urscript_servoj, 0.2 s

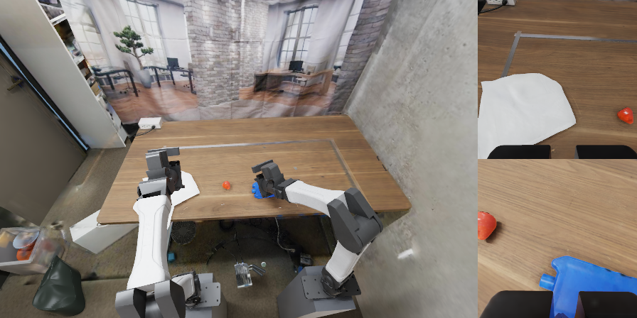R joints 29 100 61 -7 5 4, 383 -52 65, 65 26 -72, 39 -92 2, 0. L joints 9 71 72 -43 3 3, 327 295 243, 75 7 -66, 8 -100 -1, 0. Camera -113 77 861, 66 -3 -75, -6 -100 -2
servoj([0.5092, 1.7453, 1.0574, -0.1146, 0.0870, 0.0637]) # right
rq_move(255) # right
servoj([0.1555, 1.2333, 1.2606, -0.7458, 0.0450, 0.0581]) # left
rq_move(255) # left

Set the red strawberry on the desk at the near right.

servoj([0.5165, 1.7515, 1.0687, -0.1188, 0.0873, 0.0678]) # right
